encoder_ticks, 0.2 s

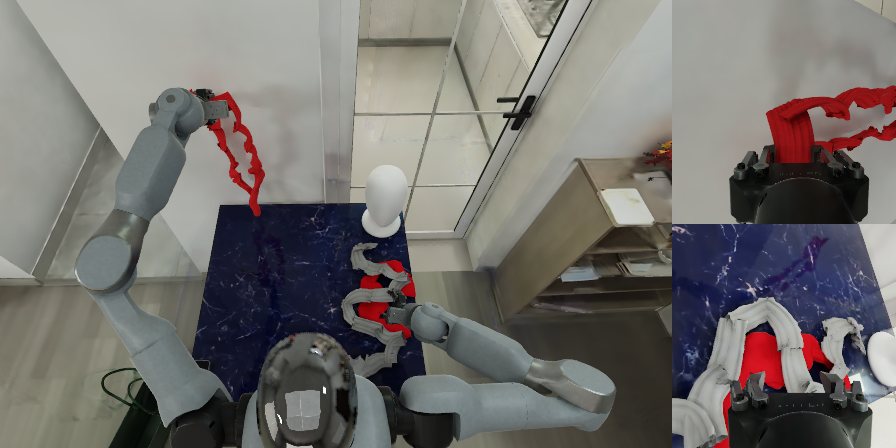R joints -36 7 -31 134 18 -41 -15, 377 -224 131, 53 24 -81, 84 -24 48, 69. L joints 120 59 -93 -51 -23 21 52, 815 275 622, 82 0 -57, -57 -4 -82, 40. Camera -85 -33 1344, 55 -3 -84, -5 -100 0
1636,2131,1697,3571,2252,1576,1875,69,3417,2723,987,1464,1782,2285,2637,40

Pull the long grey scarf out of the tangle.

1699,2180,1670,3548,2146,1575,1738,68,3417,2723,987,1464,1782,2285,2637,0
